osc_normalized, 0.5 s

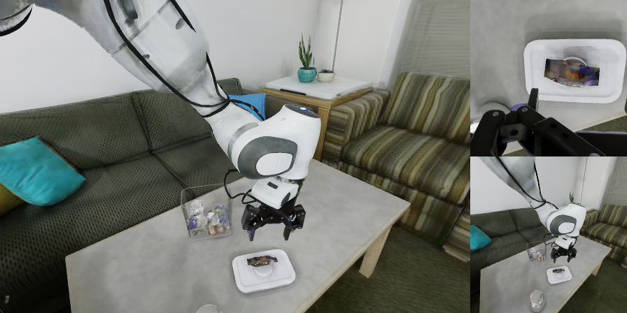R 669 -85 139, -8 13 -99, 77 -62 -14, 88. Camera 308 -325 616, 63 61 -48, 68 -73 -2

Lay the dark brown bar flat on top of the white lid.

[-0.002, 0.001, 0.000, 0.000, 0.000, 0.000, -1.00]
